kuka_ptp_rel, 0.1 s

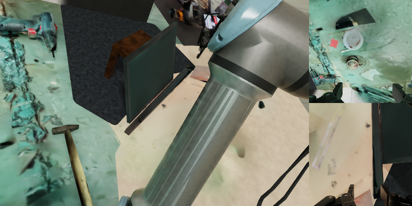R joints 54 -55 70 -95 -88 13, 626 -591 126, -12 14 -98, 76 65 0, 50. L joints 71 -126 111 -104 -83 -17, 378 353 422, 49 -3 -87, 1 100 -3, 88. Camera 1 5 708, 54 -42 -73, -25 -91 34

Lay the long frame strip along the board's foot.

R: PTP_REL {A1 0.01, A2 -0.01, A3 0.05, A4 -0.04, A5 0.00, A6 0.01}
R: GRIP(50.5)
